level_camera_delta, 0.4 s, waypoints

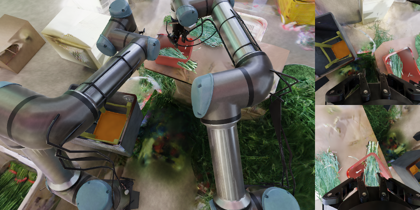R 33 785 761, 0 100 -1, -78 -1 -63, 47. L -169 751 645, 5 99 9, 64 -11 76, 40. Camera 935, -10 89 45, 99 11 0

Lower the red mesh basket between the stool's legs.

R638452434501500500499 L595496540500466498501
